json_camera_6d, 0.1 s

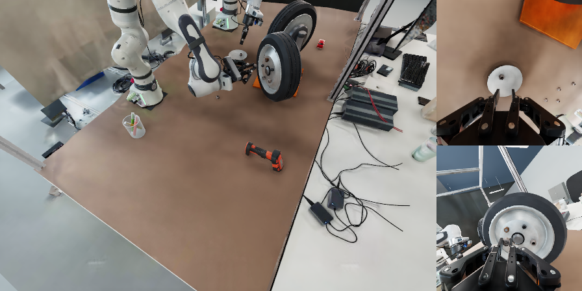R 178 -406 1018, 87 -42 27, 45 89 -6, 20. L 169 -745 1417, -26 74 62, -10 62 -78, 34. Camera 863, -2 -56 -83
{"right": {"position": [0.178, -0.406, 1.018], "rotation": [0.212, -0.169, -0.962, 0.452, 0.890, -0.057], "gripper": 0.020}, "left": {"position": [0.169, -0.745, 1.417], "rotation": [0.959, 0.267, 0.090, -0.100, 0.623, -0.776], "gripper": 0.034}}

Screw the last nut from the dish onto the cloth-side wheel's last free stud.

{"right": {"position": [0.210, -0.383, 1.007], "rotation": [0.119, -0.281, -0.952, 0.406, 0.889, -0.212], "gripper": 0.000}, "left": {"position": [0.170, -0.723, 1.437], "rotation": [0.983, 0.162, 0.084, -0.057, 0.710, -0.702], "gripper": 0.034}}
